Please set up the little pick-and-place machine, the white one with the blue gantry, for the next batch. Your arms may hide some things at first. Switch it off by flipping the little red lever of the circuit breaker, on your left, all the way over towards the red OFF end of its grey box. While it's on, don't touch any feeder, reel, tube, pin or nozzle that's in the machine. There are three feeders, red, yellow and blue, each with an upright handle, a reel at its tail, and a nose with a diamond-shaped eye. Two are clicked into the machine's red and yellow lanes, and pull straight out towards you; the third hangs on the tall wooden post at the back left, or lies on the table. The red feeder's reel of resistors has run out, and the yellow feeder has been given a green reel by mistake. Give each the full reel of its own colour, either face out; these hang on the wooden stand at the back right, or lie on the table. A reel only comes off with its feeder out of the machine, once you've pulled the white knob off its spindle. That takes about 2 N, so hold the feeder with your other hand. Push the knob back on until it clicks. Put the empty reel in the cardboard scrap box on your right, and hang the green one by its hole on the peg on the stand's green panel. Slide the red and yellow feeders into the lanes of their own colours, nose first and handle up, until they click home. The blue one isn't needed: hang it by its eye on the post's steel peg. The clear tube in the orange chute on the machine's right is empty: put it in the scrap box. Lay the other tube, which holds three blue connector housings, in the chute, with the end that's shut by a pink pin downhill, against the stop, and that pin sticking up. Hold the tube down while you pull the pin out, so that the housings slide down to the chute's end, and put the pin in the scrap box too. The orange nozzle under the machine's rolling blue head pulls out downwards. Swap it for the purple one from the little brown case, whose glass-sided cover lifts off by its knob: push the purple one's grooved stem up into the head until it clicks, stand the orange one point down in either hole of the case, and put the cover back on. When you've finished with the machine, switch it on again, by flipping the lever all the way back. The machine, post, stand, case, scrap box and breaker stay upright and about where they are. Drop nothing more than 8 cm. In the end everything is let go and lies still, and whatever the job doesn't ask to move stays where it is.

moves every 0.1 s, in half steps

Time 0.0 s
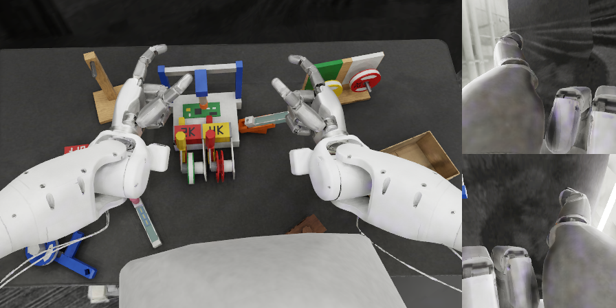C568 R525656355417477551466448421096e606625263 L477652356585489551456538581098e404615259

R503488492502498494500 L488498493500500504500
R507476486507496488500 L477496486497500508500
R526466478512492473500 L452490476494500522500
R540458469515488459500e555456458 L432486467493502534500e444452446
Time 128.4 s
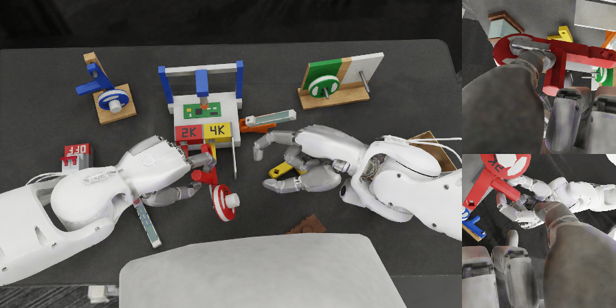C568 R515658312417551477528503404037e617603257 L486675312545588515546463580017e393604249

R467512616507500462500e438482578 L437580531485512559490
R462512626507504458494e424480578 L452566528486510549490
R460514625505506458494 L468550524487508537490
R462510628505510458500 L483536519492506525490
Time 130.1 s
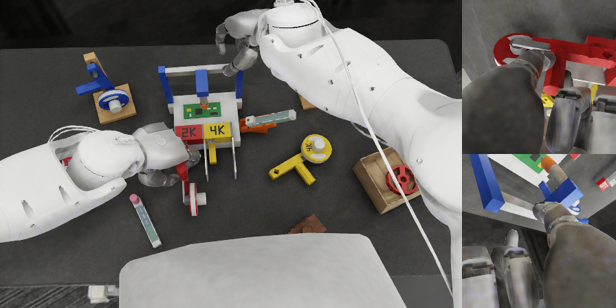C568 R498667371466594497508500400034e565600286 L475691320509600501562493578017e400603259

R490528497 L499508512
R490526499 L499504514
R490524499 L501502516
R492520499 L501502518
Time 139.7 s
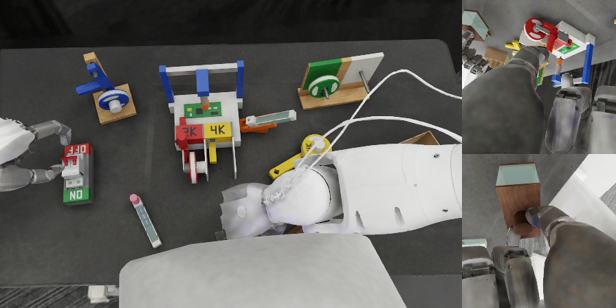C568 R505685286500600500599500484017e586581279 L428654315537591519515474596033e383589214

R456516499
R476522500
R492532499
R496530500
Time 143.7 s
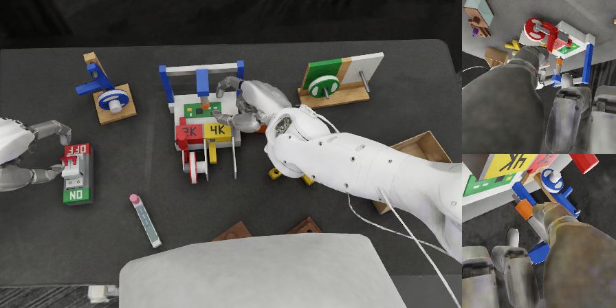C568 R495684356422560519481505402031e583622278 L428654315537591519515474596033e383589214

hold
hold
hold
R488504503
R475508506
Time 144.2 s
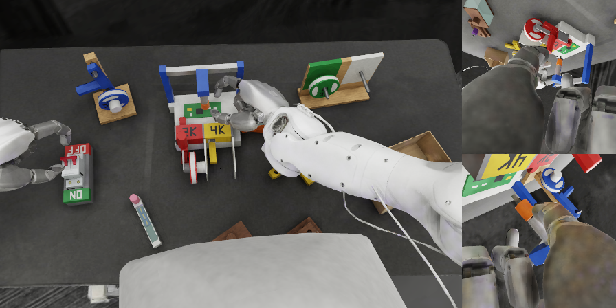C568 R493685357423560519480505402031e581623279 L428654315537591519515474596033e383589214

R472512504502498500500
R471512506
R475512506
R478510502
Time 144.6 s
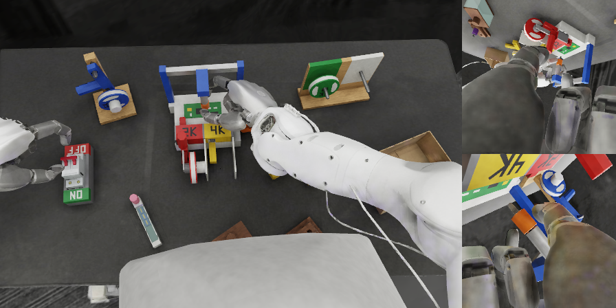C568 R488687358422560519481506402031e576625279 L428654315537591519515474596033e383589214

R488504501498500500474
R496500500498500500474
R500500500500500500493
R500500500500500500493
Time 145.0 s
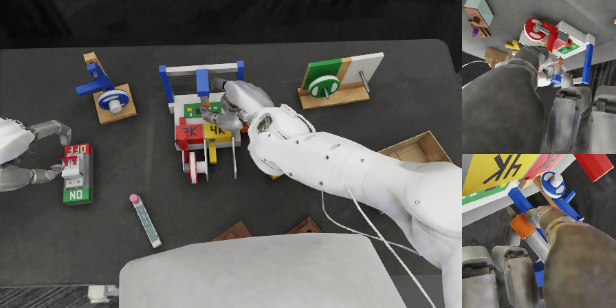C568 R487688358422560519481505402016e574626279 L428654315537591519515474596033e383589214

R500500500500500500493
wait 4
R500506500
R500510500
R500518500
R500522500
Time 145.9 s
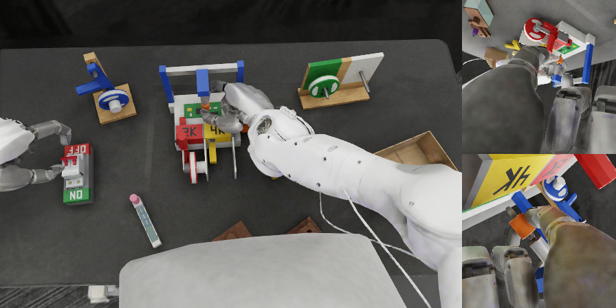C568 R487690359423560519481506402016e573627279 L428654315537591519515474596033e383589214

R502518504
R502514506
R507506511
R513498515
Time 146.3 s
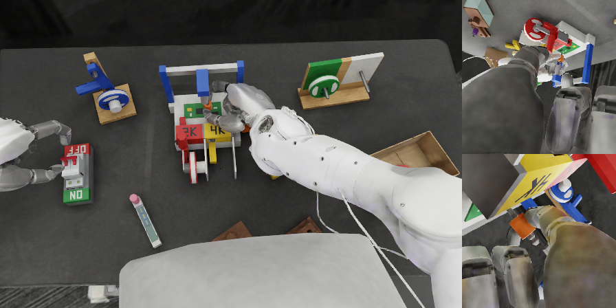C568 R488693361423560519481506402016e572629279 L428654315537591519515474596033e383589214

R520488506
R525480494
R529480482
R526480472
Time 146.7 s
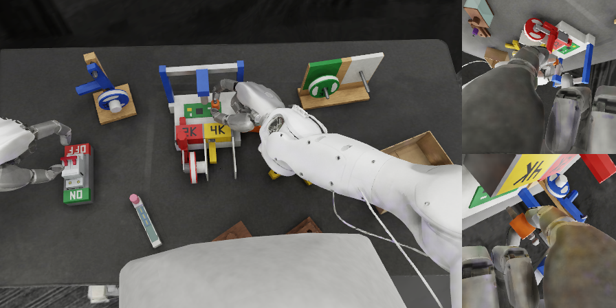C568 R492689359422560518481505402016e578626279 L428654315537591519515474596033e383589214

R522476470
R520474473
R520480471500496500490
R519486467500494502490
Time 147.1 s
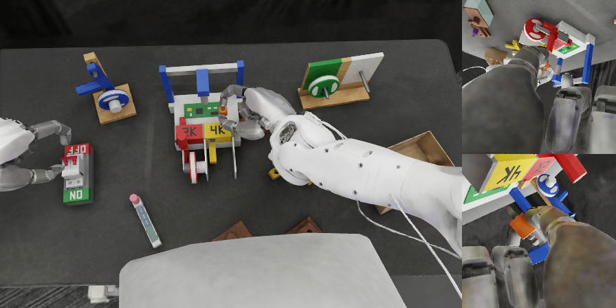C568 R497684351422560517483505402016e589621276 L428654315537591519515474596033e383589214

R536498449500490502490
R553506434500486504490
R572516417498484504490
R580524400496484502490
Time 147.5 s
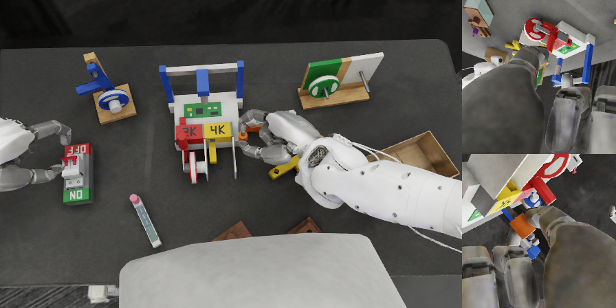C568 R509686334419558507494504400016e602619269 L428654315537591519515474596033e383589214

R584526396496486500490
R582524396498486500490
R584524398498488500490
R582524398498490498490
